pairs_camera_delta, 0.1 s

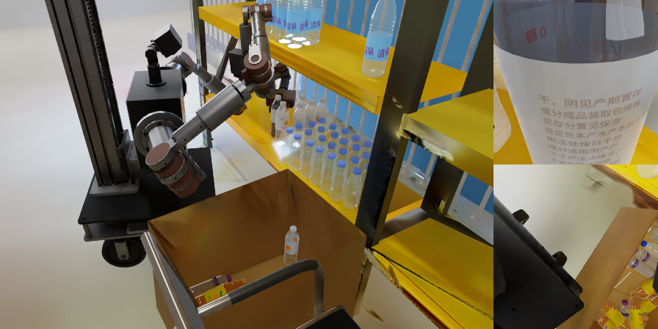R 17 -292 1411, 8 75 66, 84 30 -44, 65. L 155 -270 1805, -21 72 -67, -98 -11 19, 72. Camera 1332, 0 -83 -56

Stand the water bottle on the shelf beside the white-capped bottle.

R: grip=+1 | L: position x=+7 y=-32 z=+12 rotation rx=-0.1 ry=+0.1 rz=-0.2
